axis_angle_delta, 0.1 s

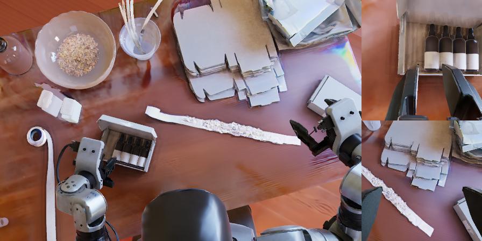R 237 -270 209, 71 36 -61, 39 -92 -9, 82. L 208 174 53, 47 -35 -81, -37 -91 18, 25. Camera 118 11 1029, 16 -2 -99, -12 -99 0

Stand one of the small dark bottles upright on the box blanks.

left position: 0.1 -0.1 -0.1; rotation: -0.05 -0.64 -0.77 0.2; gripper: 2.4
